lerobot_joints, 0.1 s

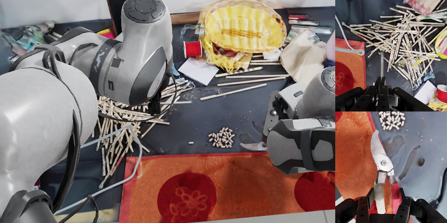R joints 13 -8 -23 -167 -11 157 -68, 329 -305 61, -3 -1 -100, 92 -38 -3, 54. L joints 7 3 -34 -135 1 137 -117, 448 24 157, 0 -2 -100, 100 -4 0, 5. Camera 30 29 1027, 41 -3 -91, -8 -100 0
{"right_j1.pos": 13.3, "right_j2.pos": -8.0, "right_j3.pos": -23.0, "right_j4.pos": -166.5, "right_j5.pos": -10.6, "right_j6.pos": 156.7, "right_j7.pos": -68.2, "right_grip.pos": 61, "left_j1.pos": 6.7, "left_j2.pos": 3.0, "left_j3.pos": -34.2, "left_j4.pos": -134.7, "left_j5.pos": 1.1, "left_j6.pos": 137.4, "left_j7.pos": -116.8, "left_grip.pos": 5}

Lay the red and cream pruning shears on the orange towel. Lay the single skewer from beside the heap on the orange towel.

{"right_j1.pos": 11.4, "right_j2.pos": -11.5, "right_j3.pos": -23.9, "right_j4.pos": -170.2, "right_j5.pos": -14.1, "right_j6.pos": 159.0, "right_j7.pos": -71.0, "right_grip.pos": 16, "left_j1.pos": 3.8, "left_j2.pos": 6.4, "left_j3.pos": -35.3, "left_j4.pos": -134.0, "left_j5.pos": 4.9, "left_j6.pos": 139.1, "left_j7.pos": -124.9, "left_grip.pos": 0}
